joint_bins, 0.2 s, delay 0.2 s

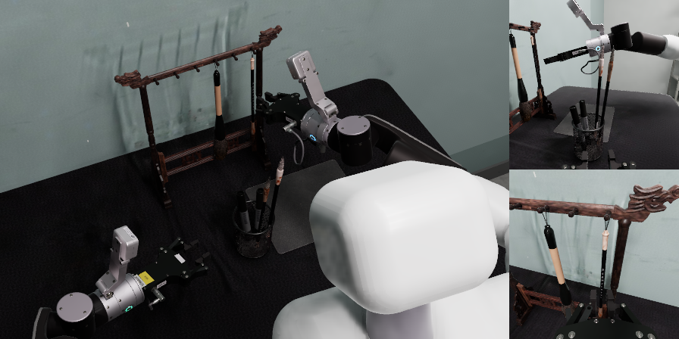R joints 44 33 -48 -89 58 23 -21, 658 -108 241, 91 32 -26, 33 -94 0, 13. L joints -12 53 33 -86 -46 -12 -51, 422 125 132, 32 -94 -16, -95 -32 0, 30. Camera -249 264 1179, 60 -23 -76, -36 -93 -1

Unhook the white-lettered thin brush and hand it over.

128 128 128 128 128 128 128 46 128 128 128 128 128 128 128 113
